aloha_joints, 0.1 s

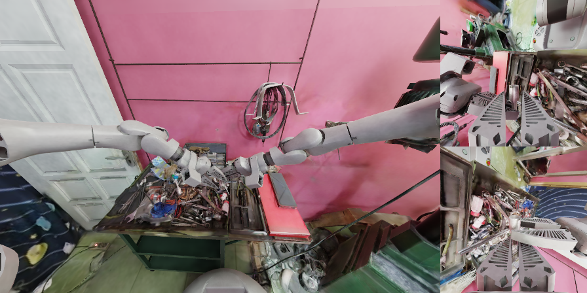R joints 69 -52 -145 -114 -32 15 -7, 499 26 211, 24 77 -59, -22 64 74, 16. L joints -55 69 119 -118 14 -30 -29, 458 23 211, 14 -65 -74, -10 74 -67, 43. Base. Camera 46 24 649, 86 1 -50, 1 -100 0
[-0.958, 1.197, 2.069, -2.051, 0.249, -0.532, -0.498, 0.36, 1.206, -0.911, -2.529, -1.994, -0.558, 0.270, -0.128, 0.13, 0.000, 0.000, 0.000]

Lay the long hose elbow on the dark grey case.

[-0.959, 1.202, 2.069, -2.052, 0.248, -0.532, -0.500, 0.36, 1.206, -0.911, -2.529, -1.994, -0.558, 0.270, -0.128, 0.03, 0.000, 0.000, 0.000]
